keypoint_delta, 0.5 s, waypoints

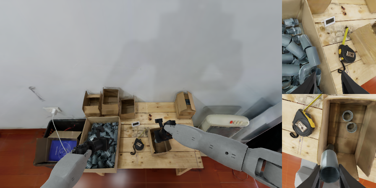R 120 891 308, -20 98 8, 95 17 25, 26. L -190 890 298, 50 68 53, 86 -40 -30, 37. Base. Camera 1084, 1 80 60, 100 -1 0

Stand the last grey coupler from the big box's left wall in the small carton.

R501540503537510506520498493 L468522545496517480506527449 B500500500
